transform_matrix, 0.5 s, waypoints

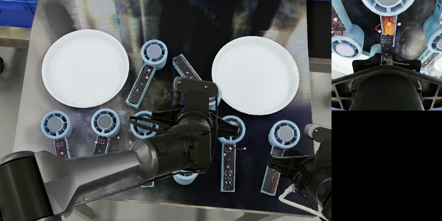R 162 -256 103, 52 -5 -85, 24 97 9, 45. L 263 -54 75, 54 -10 -84, 18 98 0, 19. Camera -20 13 859, 35 -1 -94, 0 -100 1
right matrix: -0.821 0.243 0.516 0.162 0.252 0.966 -0.054 -0.256 -0.512 0.086 -0.855 0.103; gripper: 0.045
left matrix: -0.825 0.180 0.536 0.263 0.149 0.984 -0.100 -0.054 -0.545 -0.002 -0.838 0.075; gripper: 0.019

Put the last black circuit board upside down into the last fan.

right matrix: -0.804 0.214 0.555 0.172 0.224 0.973 -0.051 -0.255 -0.551 0.084 -0.830 0.109; gripper: 0.046
left matrix: -0.844 0.155 0.514 0.254 0.133 0.988 -0.078 -0.048 -0.520 0.003 -0.854 0.063; gripper: 0.004
